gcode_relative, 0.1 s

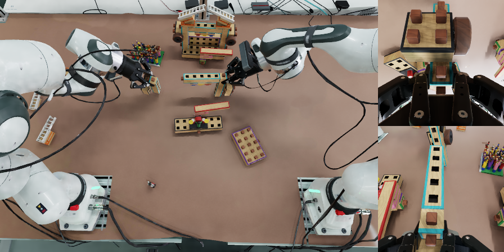R 486 -87 146, -6 75 -66, 100 8 0, 32. L 457 229 172, -1 -65 -76, 95 -25 19, 32. Camera -49 58 1044, 33 1 -95, 1 -100 -1

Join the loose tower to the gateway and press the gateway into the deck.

T1 G91 G1 X0.0 Y0.0 Z0.0 A0.0 B0.0 C0.0 S0.3
T2 G91 G1 X-0.2 Y-13.2 Z-1.3 A0.1 B2.8 C3.1 S0.0
